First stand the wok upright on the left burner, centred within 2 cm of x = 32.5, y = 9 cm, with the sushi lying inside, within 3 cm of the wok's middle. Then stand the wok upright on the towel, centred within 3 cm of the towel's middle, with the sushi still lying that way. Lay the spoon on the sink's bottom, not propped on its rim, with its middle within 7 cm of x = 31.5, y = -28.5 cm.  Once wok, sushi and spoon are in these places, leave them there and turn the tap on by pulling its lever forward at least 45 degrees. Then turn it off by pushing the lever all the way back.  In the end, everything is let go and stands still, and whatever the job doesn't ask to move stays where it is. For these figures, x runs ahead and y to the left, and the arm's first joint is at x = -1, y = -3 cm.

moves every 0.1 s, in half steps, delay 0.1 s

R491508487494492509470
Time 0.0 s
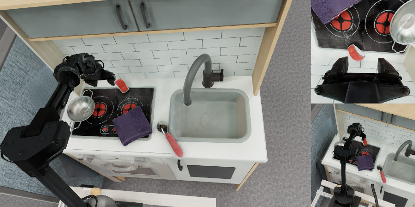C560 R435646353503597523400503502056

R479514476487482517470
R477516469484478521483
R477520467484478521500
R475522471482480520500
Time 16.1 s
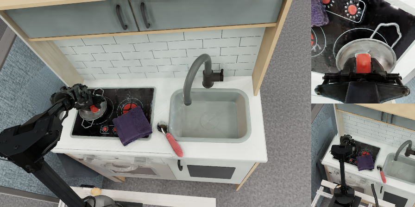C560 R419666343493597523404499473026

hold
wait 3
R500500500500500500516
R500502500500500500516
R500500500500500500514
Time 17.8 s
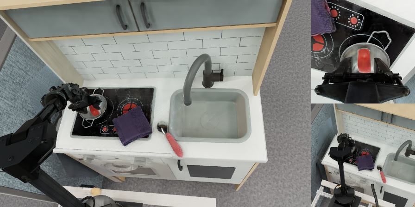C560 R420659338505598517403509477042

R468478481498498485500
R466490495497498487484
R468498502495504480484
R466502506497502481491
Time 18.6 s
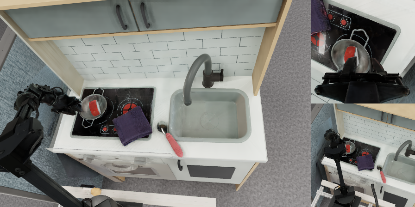C560 R409657337530595510408531478026

R492506508497502489500
R492506508496502491500
R492506508496502493500
R495504505
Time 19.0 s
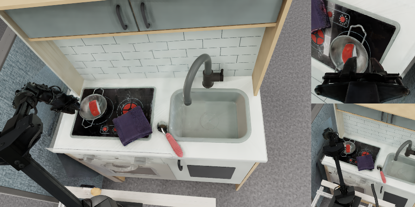C560 R408658339536593508409536479026

hold
hold
hold
hold
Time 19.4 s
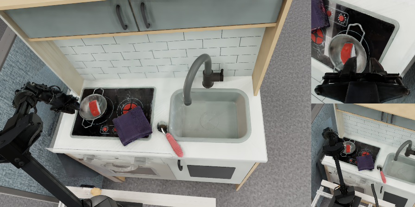C560 R407659339536593507409537479026

hold
hold
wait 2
R508524502
R514548502
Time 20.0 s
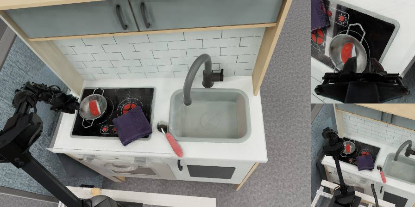C560 R408659339537593507410538479026

R518554503
R516544502
R514524502500500500474
R508510502500502500474
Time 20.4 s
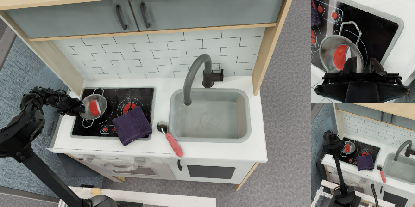C560 R409667340537593508410538478012

R503504503502500500488
R504504501501500502495
R502502500501500502495
R501502502501500502495
R501490502
R501480502
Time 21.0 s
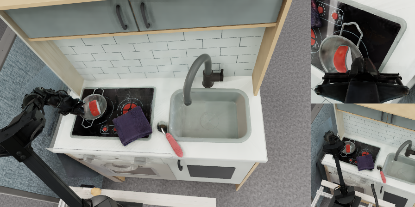C560 R409667340537592508410538478006

R502462500
R502446500
R500438500
R500442500
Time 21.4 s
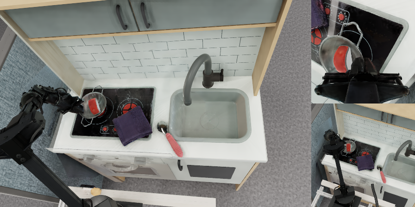C560 R410661339538592508411539478006

R499462498
R498478501
R498486500
R498486500
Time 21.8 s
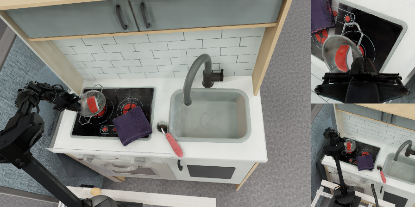C560 R410658339538592508410539478006

R500488500
R498488500
R498490501
R500494500
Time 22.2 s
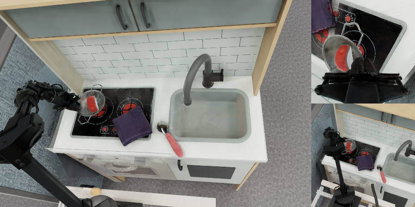C560 R410657339538592508410539478006

hold
hold
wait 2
R519500488
R541500477
